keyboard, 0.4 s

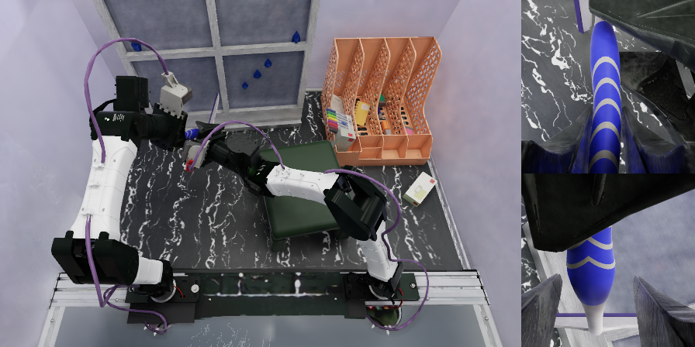R -184 697 531, -86 -3 52, 34 -79 51, 52. L -212 670 489, 39 73 56, 84 -3 -54, 18. Camera 936, 0 87 50, 100 0 0

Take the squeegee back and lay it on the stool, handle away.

R> r1 L> f1 x18
